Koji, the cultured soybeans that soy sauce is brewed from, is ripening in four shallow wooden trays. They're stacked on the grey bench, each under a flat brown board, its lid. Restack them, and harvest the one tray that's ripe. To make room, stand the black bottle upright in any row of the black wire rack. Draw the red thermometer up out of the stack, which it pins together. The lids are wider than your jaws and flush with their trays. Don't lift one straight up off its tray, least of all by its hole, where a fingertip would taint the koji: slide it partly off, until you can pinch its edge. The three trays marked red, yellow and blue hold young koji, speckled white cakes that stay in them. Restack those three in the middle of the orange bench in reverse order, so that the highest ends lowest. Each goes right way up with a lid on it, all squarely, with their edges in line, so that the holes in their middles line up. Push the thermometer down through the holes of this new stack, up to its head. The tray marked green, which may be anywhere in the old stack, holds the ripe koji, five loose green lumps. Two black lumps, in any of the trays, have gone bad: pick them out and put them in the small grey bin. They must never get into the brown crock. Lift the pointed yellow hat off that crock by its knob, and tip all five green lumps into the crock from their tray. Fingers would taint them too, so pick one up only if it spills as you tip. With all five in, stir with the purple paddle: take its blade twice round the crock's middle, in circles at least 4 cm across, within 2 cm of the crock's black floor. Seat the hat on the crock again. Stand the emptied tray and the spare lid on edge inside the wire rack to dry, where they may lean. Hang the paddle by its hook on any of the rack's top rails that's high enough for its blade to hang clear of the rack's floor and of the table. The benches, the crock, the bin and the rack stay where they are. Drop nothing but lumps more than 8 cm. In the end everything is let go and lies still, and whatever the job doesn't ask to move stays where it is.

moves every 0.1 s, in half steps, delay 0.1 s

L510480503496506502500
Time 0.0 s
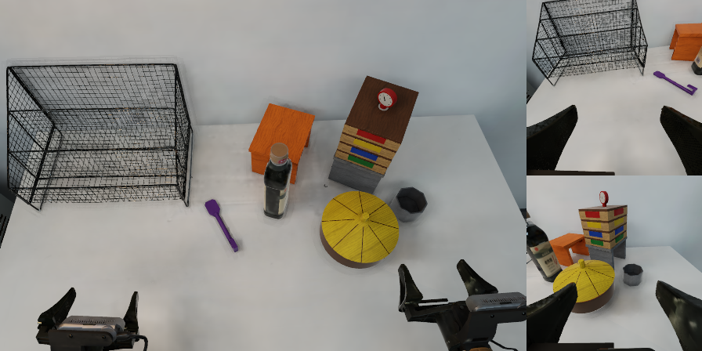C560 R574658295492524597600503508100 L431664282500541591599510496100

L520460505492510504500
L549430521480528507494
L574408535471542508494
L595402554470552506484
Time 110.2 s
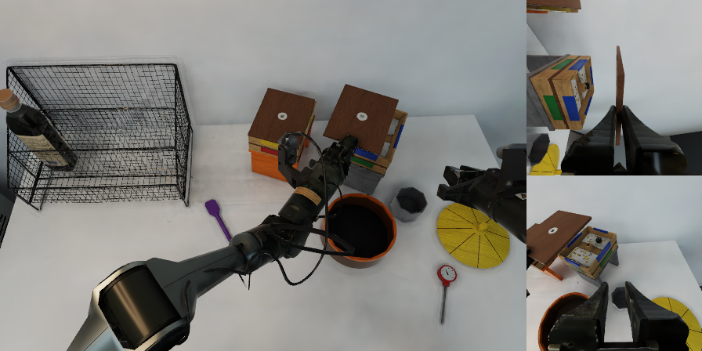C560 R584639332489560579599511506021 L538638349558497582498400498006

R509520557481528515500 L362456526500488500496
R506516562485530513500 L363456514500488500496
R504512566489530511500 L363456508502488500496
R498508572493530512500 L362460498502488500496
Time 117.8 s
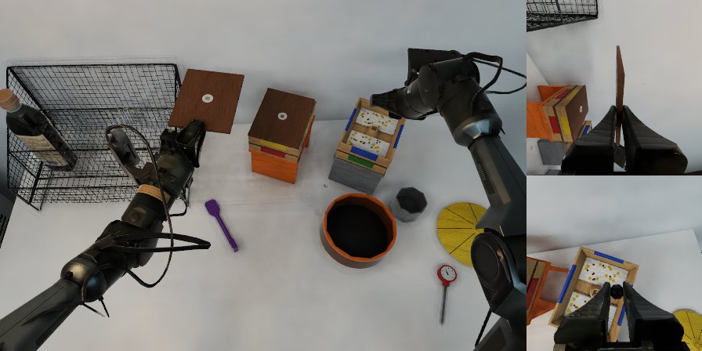C560 R571646369505587549600499490016 L472626346535500594500400500006

R560564399496498502490
R538580408498494502490
R525590417498492502490
R520604431496494502490
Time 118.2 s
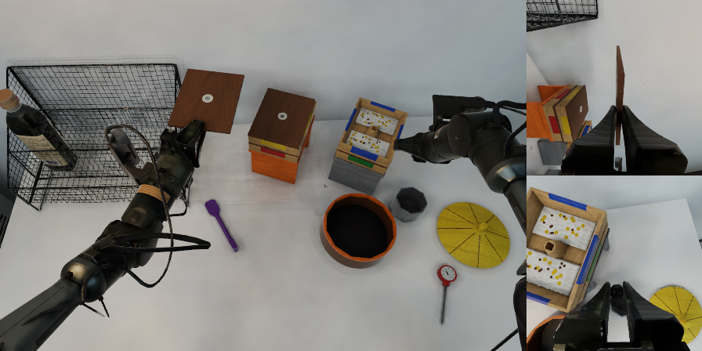C560 R581659351506589544600498491016 L472626346535500594500400500006

R522616439492496502490
R516602463
R509586485
R504552500
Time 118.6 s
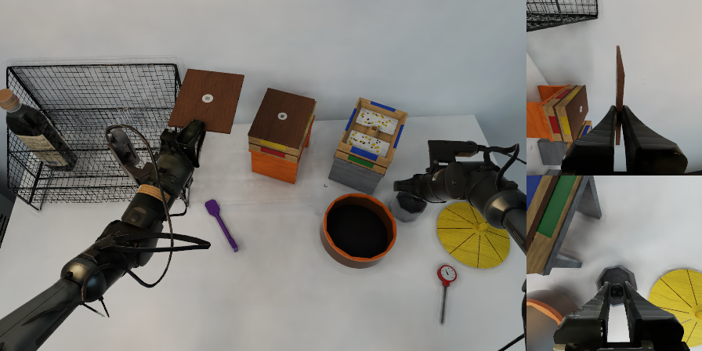C560 R584678340504592540600498494016 L472626346535500594500400500006

R502524504
R502504504
hold
hold
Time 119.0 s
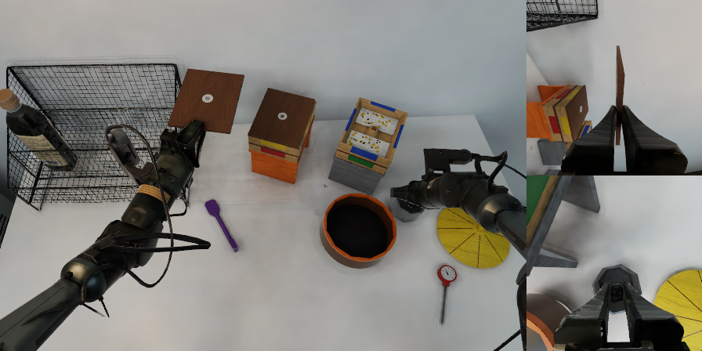C560 R584683341504591541600499494016 L472626346535500594500400500006

hold
hold
hold
hold
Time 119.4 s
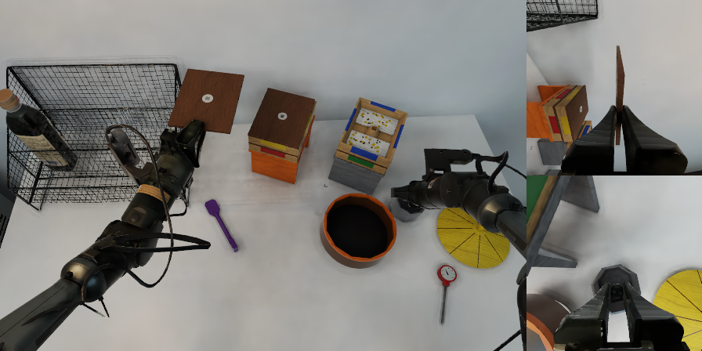C560 R584683341504591541600499494016 L472626346535500594500400500006

hold
R500500500500500502514
R500500500500500502512
R500500500500500500508
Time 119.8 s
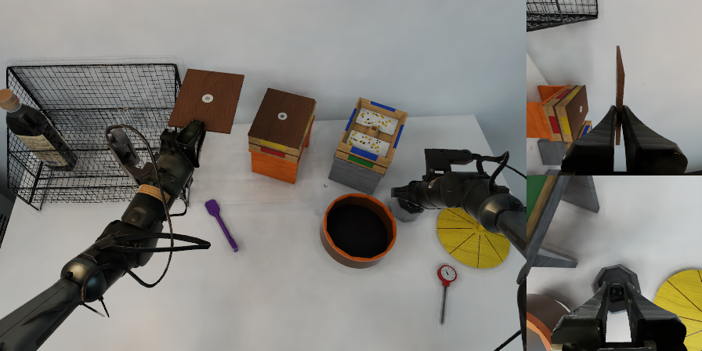C560 R584683341503591541600499494023 L472626346535500594500400500006

hold
hold
hold
hold
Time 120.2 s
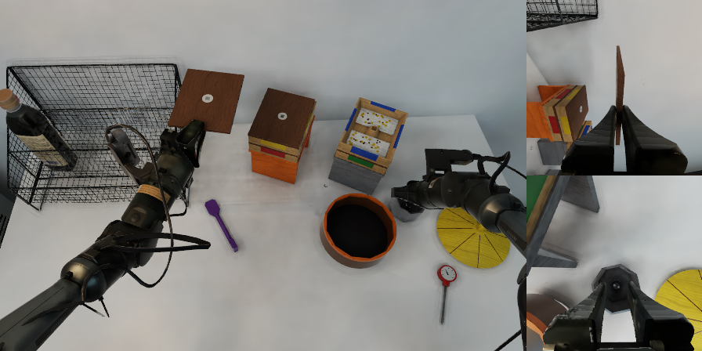C560 R584683341503591541600500493027 L472626346535500594500400500006

hold
hold
hold
R500478504502500500500
R500456508506500500500
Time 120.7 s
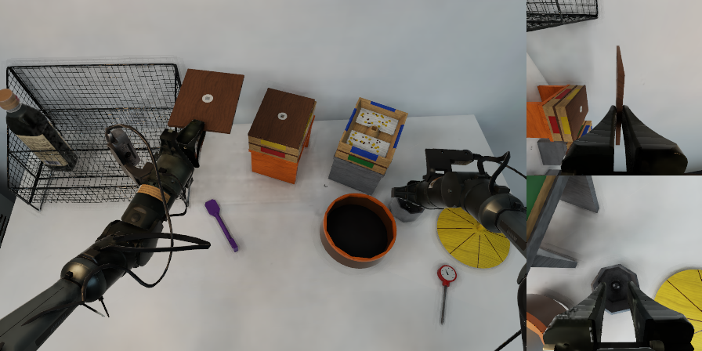C560 R585683341503591541600499493027 L472626346535500594500400500006

R499430516510504501494
R497410522514510503494
R489392545525524510500
R484384565535534516500
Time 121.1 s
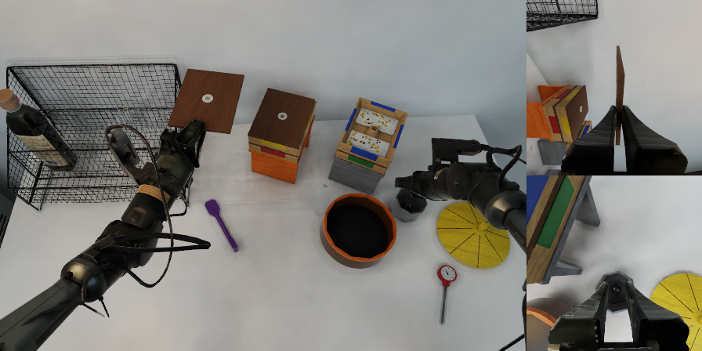C560 R584672345504588547599501488021 L472626346535500594500400500006

R478376573543540523500
R474372573544542527500
R470372568546538531500
R466374566548536533500
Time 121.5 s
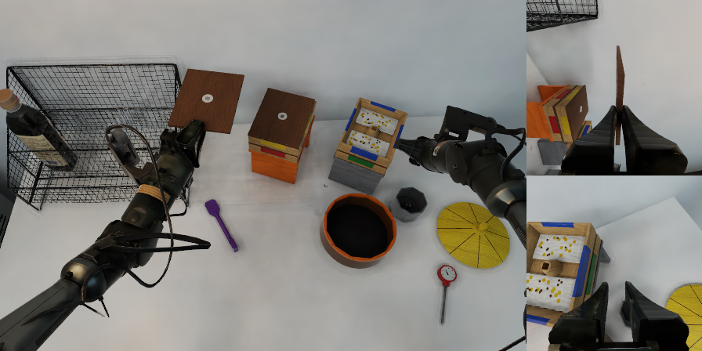C560 R581657355507579561594516469021 L472626346535500594500400500006

R467446548533524524500
R466514532515514517500
R479530517506506506500
R490530505
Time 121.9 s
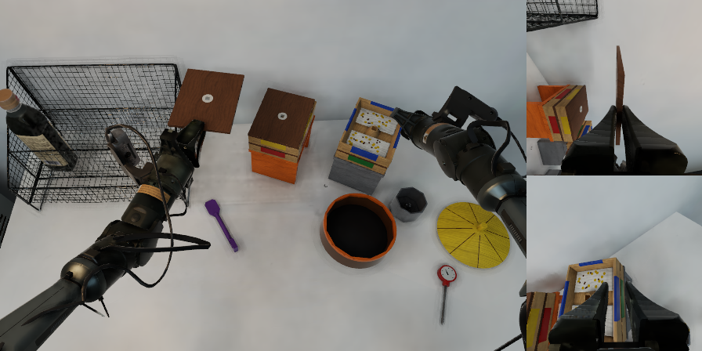C560 R576650364507568573585534460021 L472626346535500594500400500006

R496510500
hold
hold
hold
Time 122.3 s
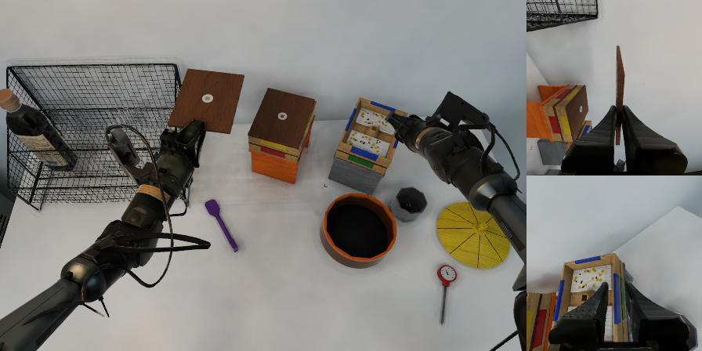C560 R575653364507569572585534459021 L472626346535500594500400500006

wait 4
R496512502
R492526505
R488538507
R486546507
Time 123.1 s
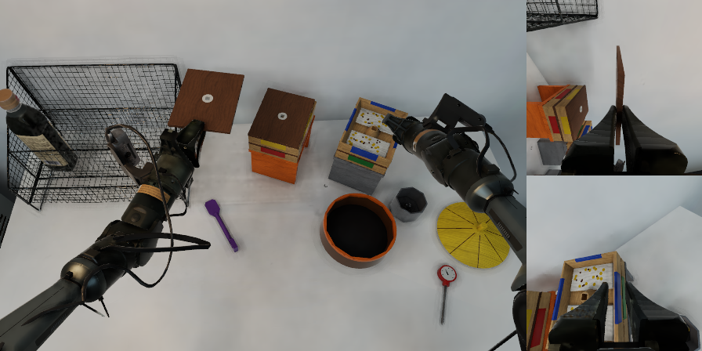C560 R574654364507568573586533460021 L472626346535500594500400500006

R492534505
R496518504
R500506502
R500504500
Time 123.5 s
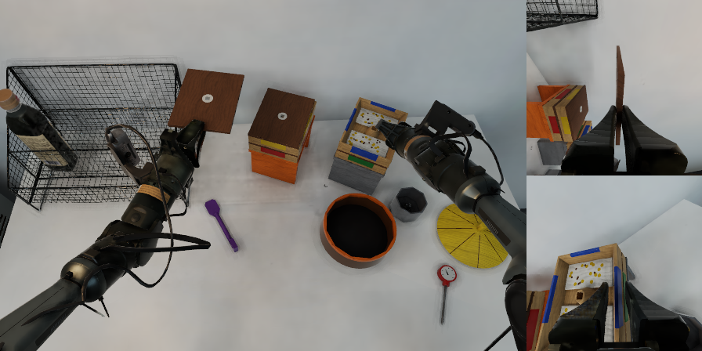C560 R572659365507568573585534460021 L472626346535500594500400500006

R500506500
R502506500
R502504500
hold
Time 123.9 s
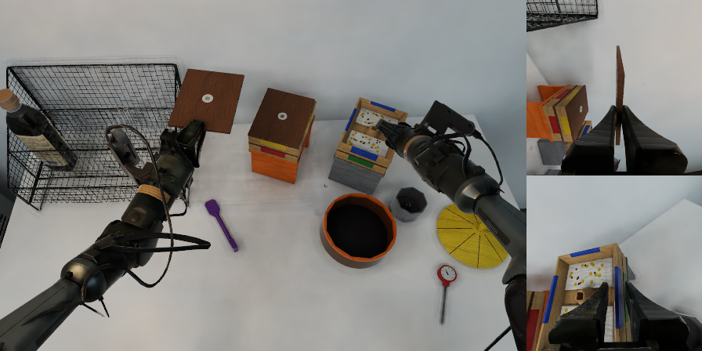C560 R572659365507568573585534460021 L472626346535500594500400500006

hold
hold
R500502500500500502479
R500500500500500502479
R500500500500500502492
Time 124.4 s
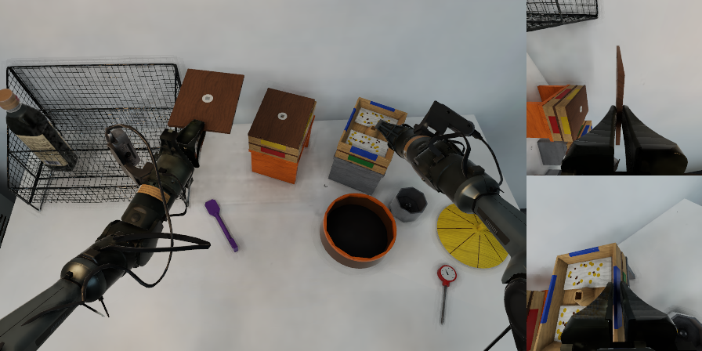C560 R572659365507568573585533460009 L472626346535500594500400500006

R498500500500500500493
R498500500500500500493
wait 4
R504470500504500500493
R506440502508502500493
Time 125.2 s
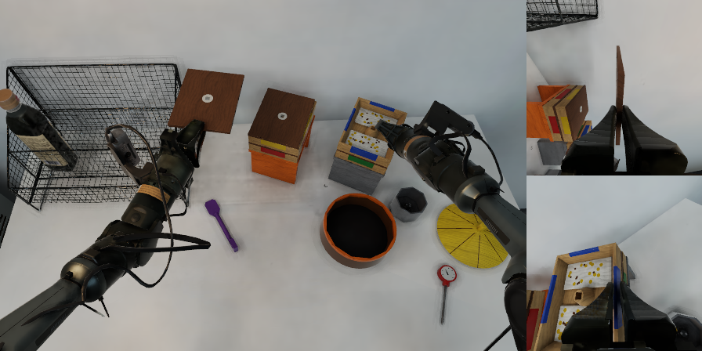C560 R572659365507568573586534461008 L472626346535500594500400500006

R488416505506500500493
R467392508508498500493
R425410517504492500493
R388442523500488500493
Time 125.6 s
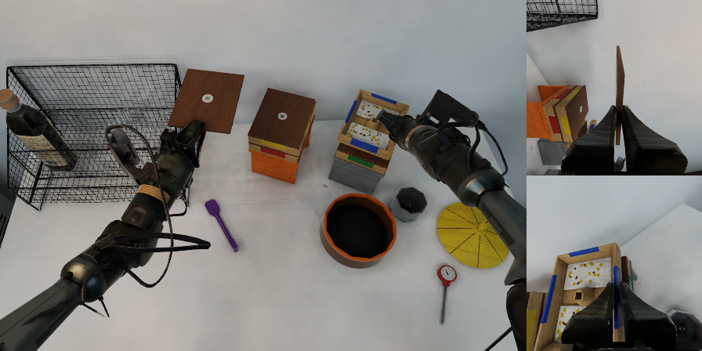C560 R570651366507569572585533459008 L472626346535500594500400500006

R368458522500486500493
R365466520502488502493
R367462516504490502493
R369456516506492502493
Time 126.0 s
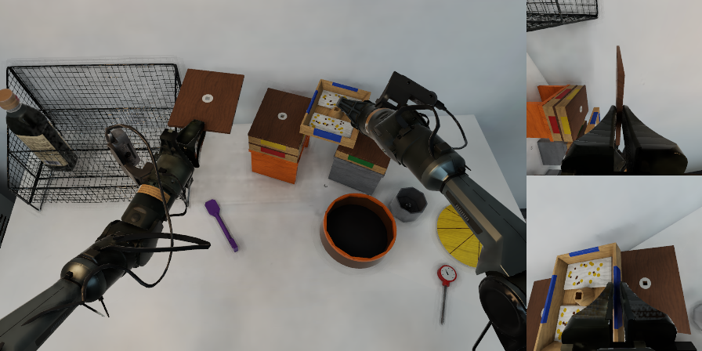C560 R548647369501570571588533466008 L472626346535500594500400500006

R373466518508498500493
R379478521508500500493
R423512515
R463538508502502500493
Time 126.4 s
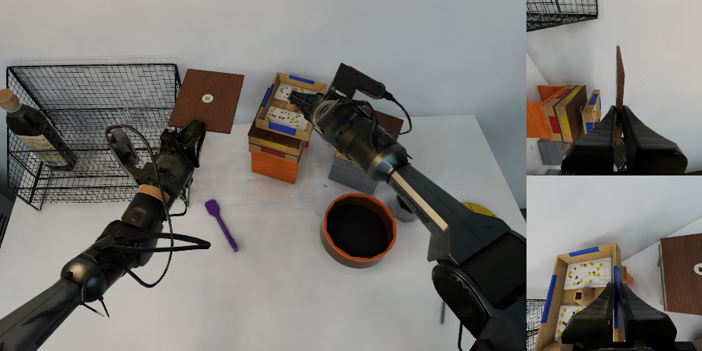C560 R526646372499569572589534469008 L472626346535500594500400500006

R492526505
R502504506
R502486506506498500493
R502484506506498500493
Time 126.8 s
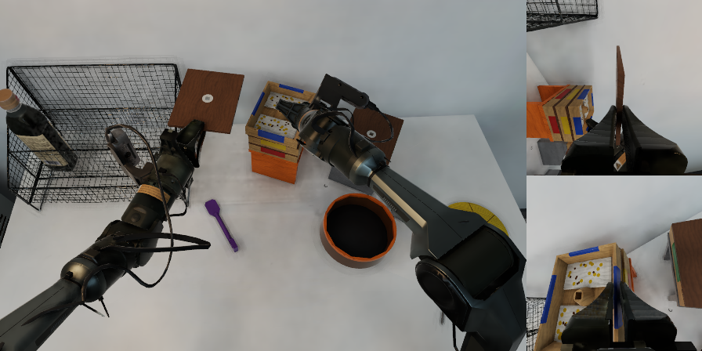C560 R523651372500570571589533467008 L472626346535500594500400500006

R502484506506498500493
R502484504
R502486504
R502486504
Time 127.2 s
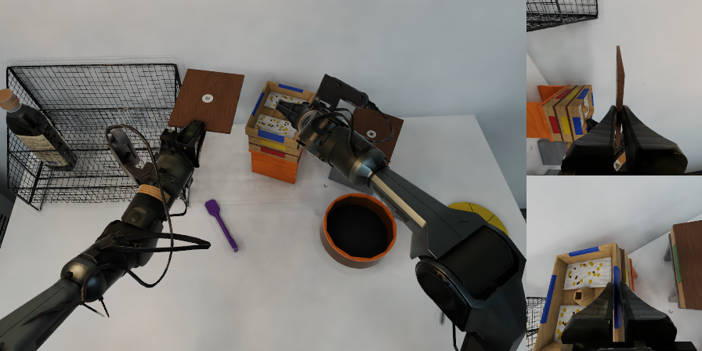C560 R523652372500570572589533469008 L472626346535500594500400500006

R502488502
R502488500
R500490500
R500492500
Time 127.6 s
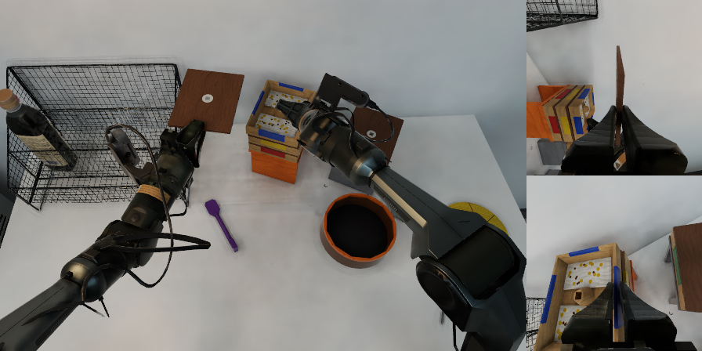C560 R523651372500569573589533469008 L472626346535500594500400500006

R500496500
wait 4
R502502500
R506506502
R508508502500502500493
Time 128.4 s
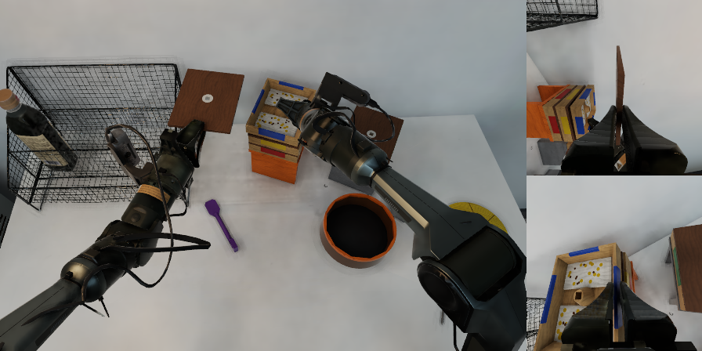C560 R523650372499568573589534470008 L472626346535500594500400500006

R508510502
R506508500
R502506500
R500504500
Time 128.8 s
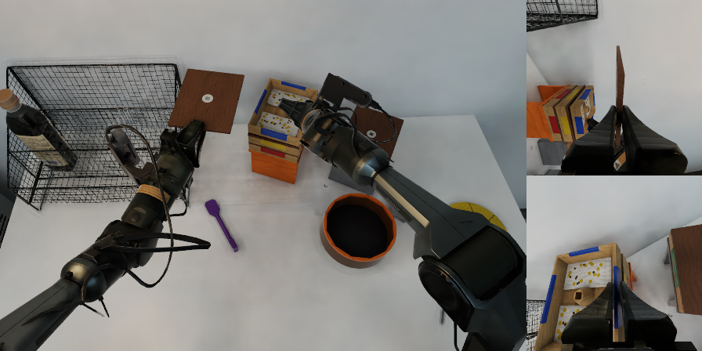C560 R524651373500568573589534469008 L472626346535500594500400500006

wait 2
R496504498
R492504496
R492504496
R494504498
R496506498
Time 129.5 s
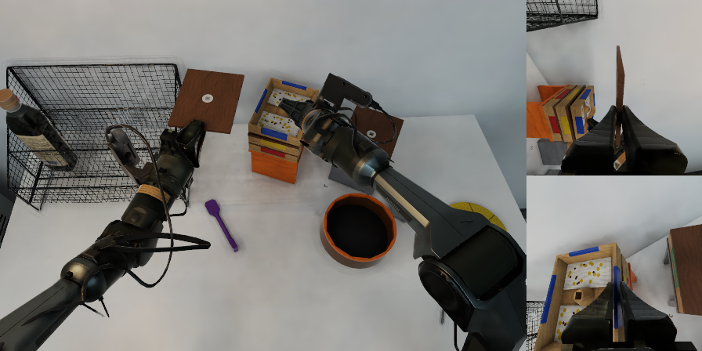C560 R524651373500568573588534468008 L472626346535500594500400500006

R496506498
R496504498
R496506498
R496504498
R496504498
R498504498
R500504498
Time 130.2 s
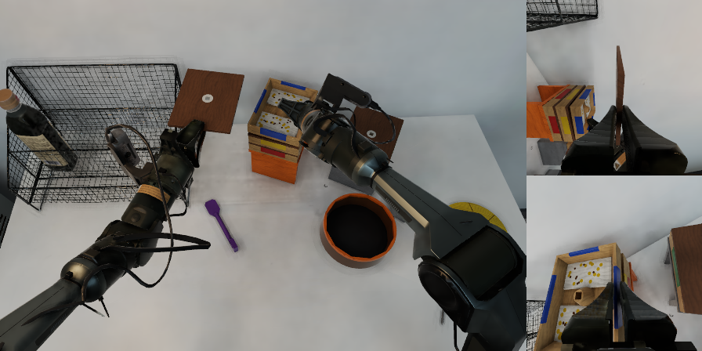C560 R524651373500568573589534469008 L472626346535500594500400500006

R502504500
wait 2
R500502500498500500514
R500502500498500500514
R500502500498500500510
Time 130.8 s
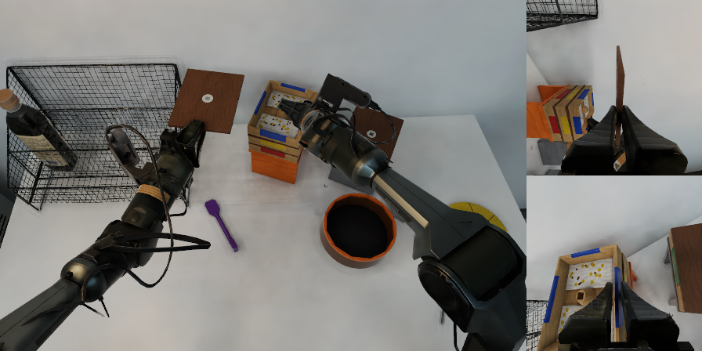C560 R524651373500568573589534468016 L472626346535500594500400500006

R500504500
R502506498
R502506498
R502506500
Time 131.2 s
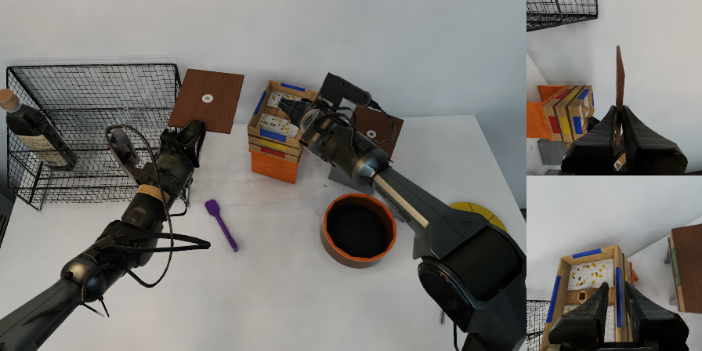C560 R523650373500568573588534468021 L472626346535500594500400500006

R500504500
R500504500
hold
hold
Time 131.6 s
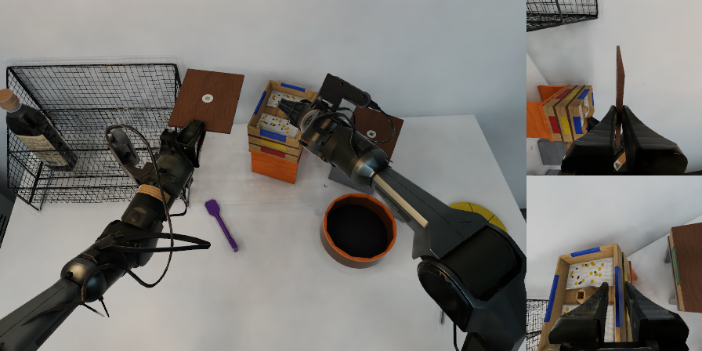C560 R523651373500569573589534468021 L472626346535500594500400500006

hold
R504464498506500502500
R510428497510500505500
R541424484502498500500 L513490509506502496496
R570426472494494496500 L529482518510506495496
R601456462489484491500 L564496530510512497496
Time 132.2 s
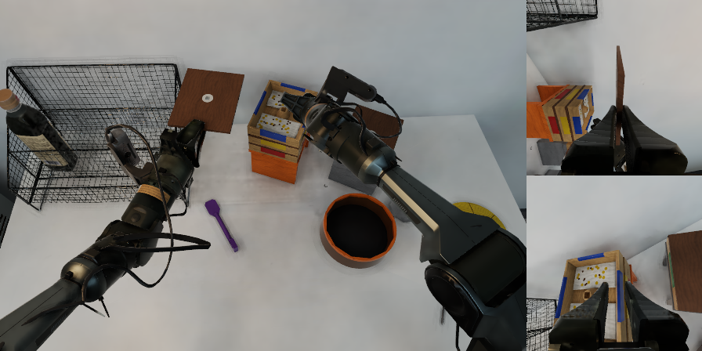C560 R526644371499568573589534470021 L472625346536499593500400499006

R615482455485476489500 L598512540506518496496
R616502443485472487500 L624534538504522498496
R608506436487468489500 L634546536502524498496
R596500432494468494500 L620556529502520500496
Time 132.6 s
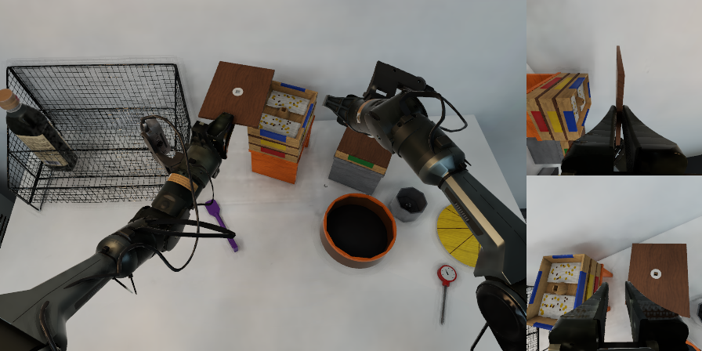C560 R545642364495576565594525477021 L487629352544496590498400497006

R588494431500468496500 L603560524502516500496
R578490431508470496500 L567568518500510502496
R572488430512472497500 L539572514496504504496
R566486432518474495500 L519546509
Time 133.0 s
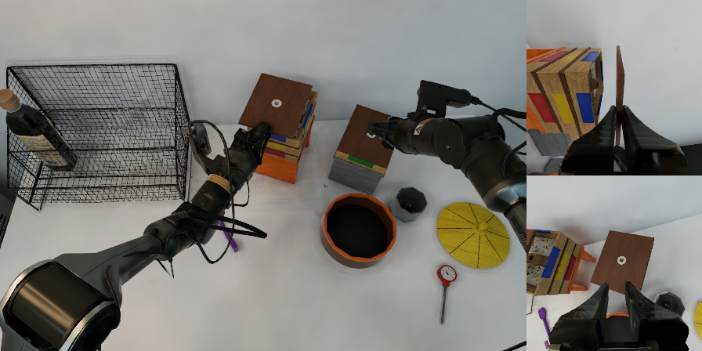C560 R563642350485577561597522495021 L502643356552500585500400499006

R564484434522476493500 L512518505
R560482438529482492500 L508498504
R558482439533484490500 L508494504
R556482441537490484500 L506494504
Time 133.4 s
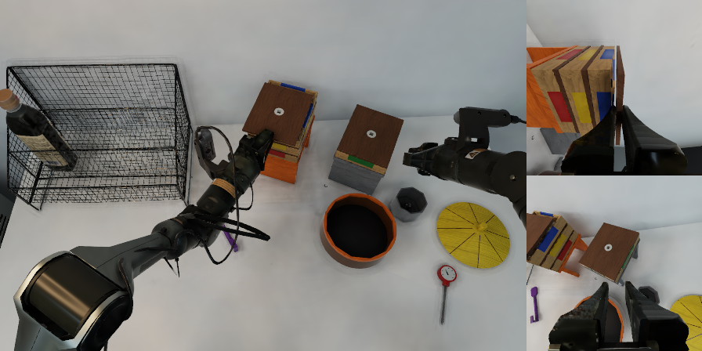C560 R572641340480572567598519509021 L503646356552501585501400501006

R556480443539494480500 L506498502
R553484445539498478500
R553490445538502476500
R536494464525502482500
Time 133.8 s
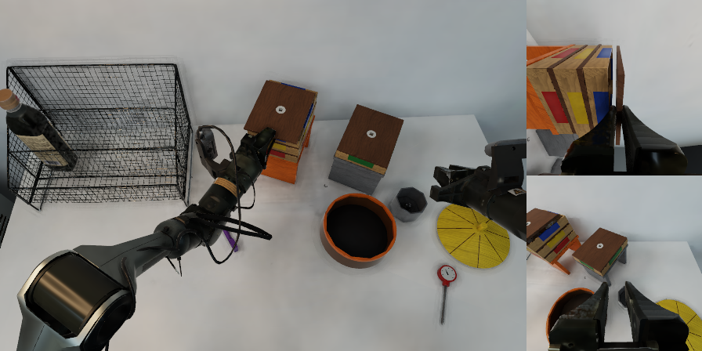C560 R581639330483559579598507516021 L504645357552500585501400500006

R519494483515502491500
R508494495506504496500
R504498496
R504500496
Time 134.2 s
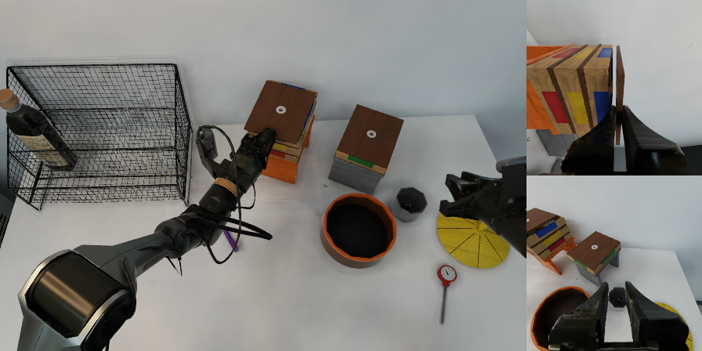C560 R584638327486553583599500517021 L504645357552500585501400500006

R504500496
hold
hold
hold
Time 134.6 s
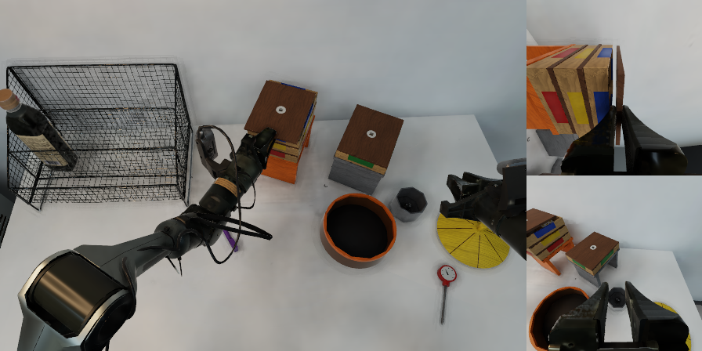C560 R584638327487553584599499516021 L504645357552500585501400500006

hold
hold
L500504498
L500510498
L500512500500502498496
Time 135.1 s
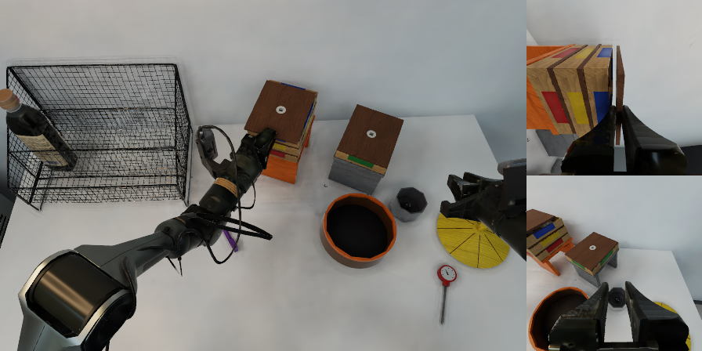C560 R585638327488553584599499515021 L504645357552499585500400499006

L500516500
L500512498
L498508498
L498506498
